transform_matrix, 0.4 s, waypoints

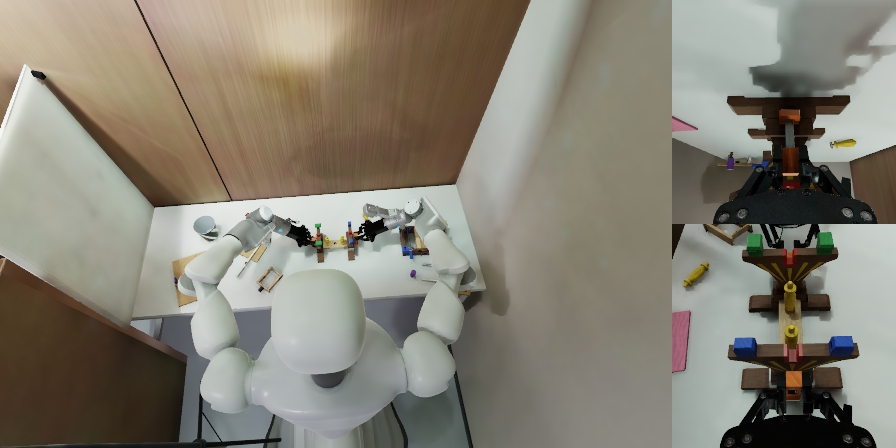R 546 -136 85, 1 82 -58, 100 -1 0, 14. L 547 48 72, -1 -65 -76, 100 -1 0, 14. Camera -136 -29 1298, 52 -2 -85, -7 -100 -3
right matrix: 0.010 1.000 0.010 0.546 0.576 -0.014 0.817 -0.136 0.817 -0.003 -0.576 0.085; gripper: 0.014
left matrix: 0.010 1.000 -0.006 0.547 0.763 -0.011 -0.646 0.048 -0.646 0.002 -0.763 0.072; gripper: 0.014

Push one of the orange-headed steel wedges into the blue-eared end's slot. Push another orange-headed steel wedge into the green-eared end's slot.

right matrix: 0.009 1.000 0.010 0.546 0.576 -0.014 0.817 -0.136 0.817 -0.002 -0.576 0.085; gripper: 0.000
left matrix: 0.009 1.000 -0.004 0.548 0.763 -0.009 -0.646 0.049 -0.646 0.003 -0.763 0.065; gripper: 0.000
